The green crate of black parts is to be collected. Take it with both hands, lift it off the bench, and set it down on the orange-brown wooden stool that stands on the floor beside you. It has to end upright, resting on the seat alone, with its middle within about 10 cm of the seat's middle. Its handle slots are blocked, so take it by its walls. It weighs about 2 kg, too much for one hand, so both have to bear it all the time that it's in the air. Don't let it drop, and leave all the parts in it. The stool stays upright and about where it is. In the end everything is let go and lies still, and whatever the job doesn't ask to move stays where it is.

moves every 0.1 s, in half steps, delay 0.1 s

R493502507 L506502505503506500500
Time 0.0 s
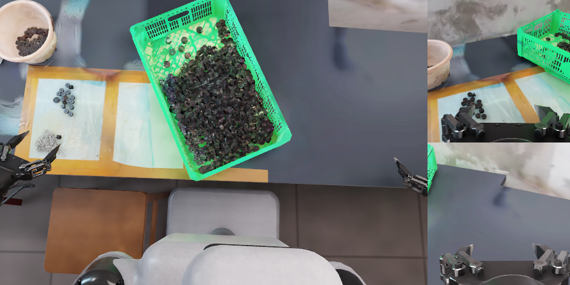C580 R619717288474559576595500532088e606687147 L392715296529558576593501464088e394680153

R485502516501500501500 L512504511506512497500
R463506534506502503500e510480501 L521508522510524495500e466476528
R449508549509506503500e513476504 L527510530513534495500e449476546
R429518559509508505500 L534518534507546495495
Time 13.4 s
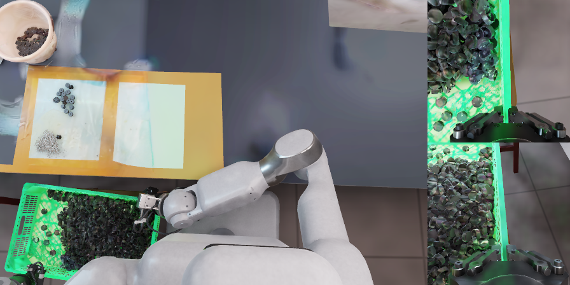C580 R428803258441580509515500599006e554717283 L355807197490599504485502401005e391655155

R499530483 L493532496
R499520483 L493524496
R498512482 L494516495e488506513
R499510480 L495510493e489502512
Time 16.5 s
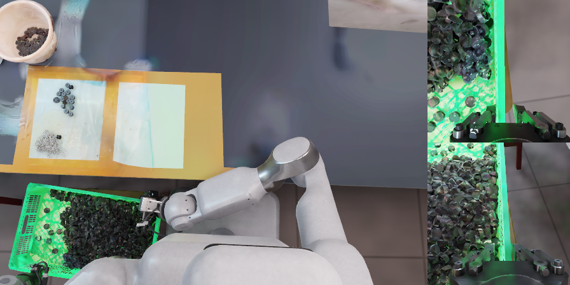C580 R428809256441580508514500599026e554721280 L353814195489599502485500401026e388660158

R503502506 L506500514
R505502507 L505500510
R504502504 L503500508
R503490503500502500511 L502488507501500499511
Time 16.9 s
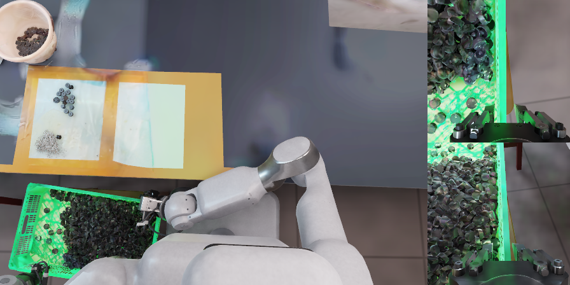C580 R428809256440580508514501599029e554721280 L354814195490599502485501401029e388659158

R504478501500500500511 L502476507500500500511
R504462501500500500508 L500464500500500500508
R509456503 L501458499
R513452501 L500454497
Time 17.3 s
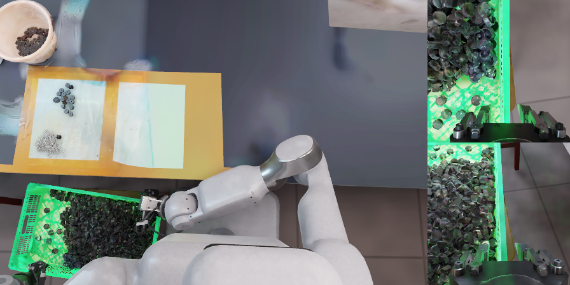C580 R429805257441580509515500599039e556719281 L354809196490599503485501401039e389656157

R517452502 L500452500
R517456502 L500460497e506460503
R517464502 L499466499e503464506
R510480501 L500482497
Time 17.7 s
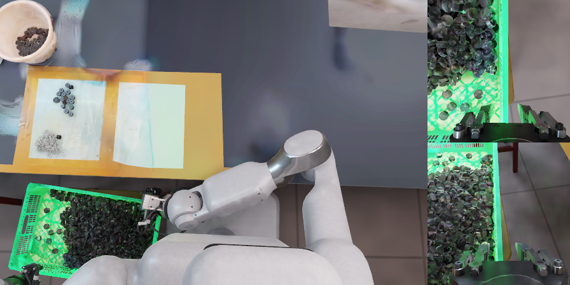C580 R433796258441580509515500599039e560716283 L354800196490599503485501401039e391649156

R503492500e498484511 L500494500
Re495488509
hold
R498498496
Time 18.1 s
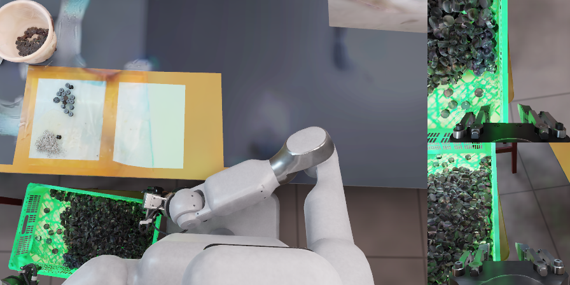C580 R434795258441580509515500599039e561714285 L354799196490599503485501401039e391647157

R498498496
R498498496
hold
hold
hold
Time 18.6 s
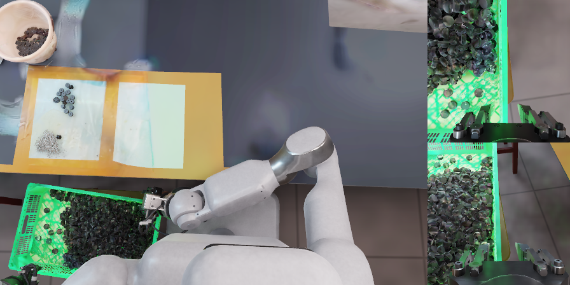C580 R433794258441580509515500599039e560714285 L354799196490599503485501401039e391647157

hold
hold
hold
hold
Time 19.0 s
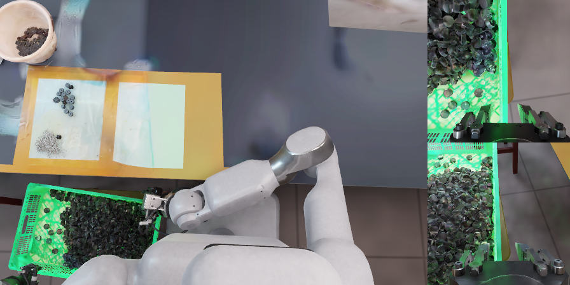C580 R433794258441580508515500599039e560714285 L354799196490599503485501401039e391647157

hold
hold
hold
hold
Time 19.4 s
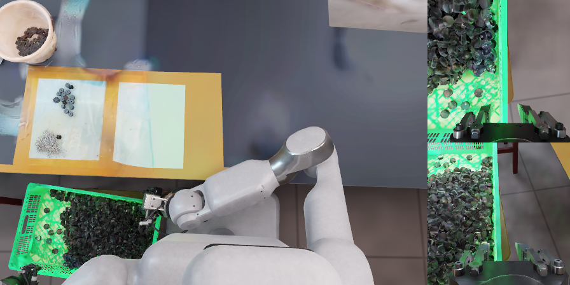C580 R433794258441580508515500599039e560714285 L354799196490599503485501401039e391647157

hold
hold
hold
hold
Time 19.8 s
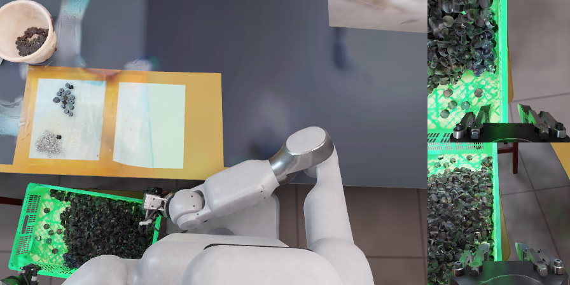C580 R433794258441580508515500599039e560714285 L354799196490599503485501401039e391647157

done
